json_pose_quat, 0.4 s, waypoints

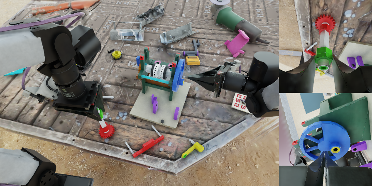R 350 -65 103, 38 92 -11, -37 4 -93, 0. L 184 193 112, -1 1 -100, 100 -1 -1, 28. Camera -82 1 558, 61 15 -78, 15 -99 -8
{"right": {"position": [0.350, -0.065, 0.103], "rotation": [0.667, -0.694, 0.273, -0.009], "gripper": 0.000}, "left": {"position": [0.184, 0.193, 0.112], "rotation": [0.005, -0.710, -0.704, 0.001], "gripper": 0.028}}

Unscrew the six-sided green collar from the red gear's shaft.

{"right": {"rotation": [0.666, -0.694, 0.274, -0.009]}, "left": {"position": [0.186, 0.190, 0.114], "rotation": [0.010, -0.712, -0.702, -0.002], "gripper": 0.000}}
